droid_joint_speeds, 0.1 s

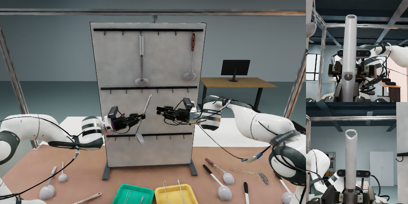R joints 58 -1 -30 -109 111 113 -115, 492 -19 635, 0 98 19, 100 0 -2, 51. L joints -111 -21 76 -120 -107 122 130, 484 68 599, 4 -95 30, -100 -4 3, 19. Camera -394 -2 1057, 92 1 -38, 2 -100 0

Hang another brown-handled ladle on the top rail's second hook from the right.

[-0.13, -0.27, -0.02, -0.32, -0.24, 0.15, 0.05, 0.42, 0.88, -0.14, -0.66, 0.09, 0.76, 0.39, -1.07, 1.00]
